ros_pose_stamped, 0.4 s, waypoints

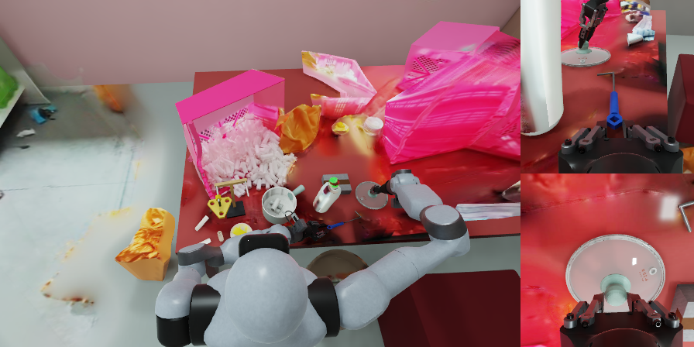R 569 -591 45, 42 0 -91, 0 100 0, 33. L 404 -337 12, 27 -85 -44, -95 -31 1, 22. Camera -115 19 1256, 56 -4 -83, -6 -100 0
right_pose: {position: {x: 0.5688, y: -0.5913, z: 0.0448}, orientation: {x: 0.002, y: 0.976, z: 0.002, w: 0.217}}
right_gripper: {position: 0.0330}
left_pose: {position: {x: 0.4043, y: -0.3373, z: 0.0116}, orientation: {x: 0.690, y: -0.496, z: 0.424, w: 0.314}}
left_gripper: {position: 0.0220}

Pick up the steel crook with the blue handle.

right_pose: {position: {x: 0.5693, y: -0.5915, z: 0.0444}, orientation: {x: -0.001, y: 0.976, z: 0.003, w: 0.217}}
right_gripper: {position: 0.0539}
left_pose: {position: {x: 0.4027, y: -0.3385, z: 0.0117}, orientation: {x: 0.690, y: -0.496, z: 0.423, w: 0.314}}
left_gripper: {position: 0.0000}
